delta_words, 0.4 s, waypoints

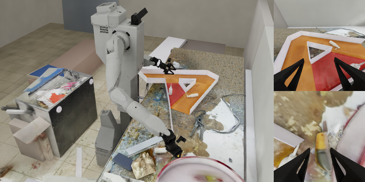R 267 1293 1115, 34 94 6, 51 -13 -85, 58. L 357 1164 2035, 89 34 -31, -33 0 -94, 89. Base. Head 0 54. Camera 1322, 0 56 83, 100 0 0

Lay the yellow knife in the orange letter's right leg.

R right 8 down 11 tipaway 0 open 1 L right 0 tipaway 0 close 1 B500500500
